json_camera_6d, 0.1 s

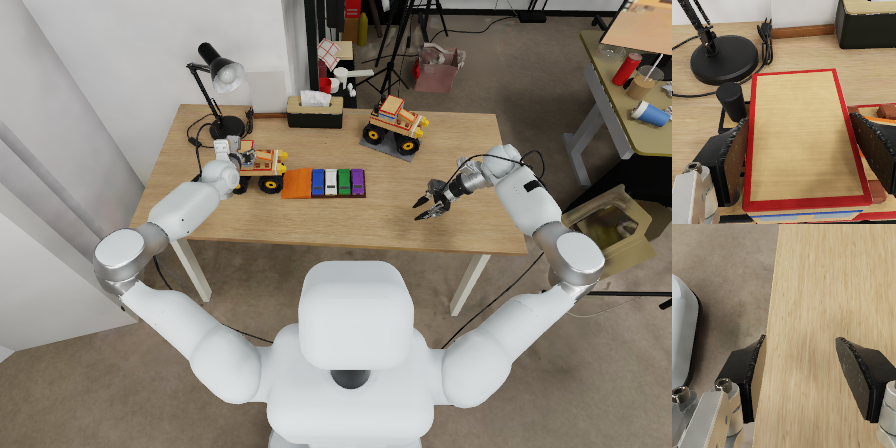R 257 -37 1254, -64 44 63, -3 -83 55, 48. L -320 -251 1352, 0 -39 92, 100 -1 0, 63. Camera 1177, -1 -55 -84
{"right": {"position": [0.257, -0.037, 1.254], "rotation": [-0.769, -0.335, -0.544, -0.026, -0.835, 0.550], "gripper": 0.048}, "left": {"position": [-0.320, -0.251, 1.352], "rotation": [-0.009, -0.922, -0.388, 1.000, -0.010, 0.000], "gripper": 0.063}}

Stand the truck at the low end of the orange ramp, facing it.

{"right": {"position": [0.257, -0.037, 1.254], "rotation": [-0.770, -0.334, -0.544, -0.026, -0.835, 0.550], "gripper": 0.048}, "left": {"position": [-0.304, -0.246, 1.355], "rotation": [-0.016, -0.931, -0.365, 1.000, -0.019, 0.004], "gripper": 0.040}}
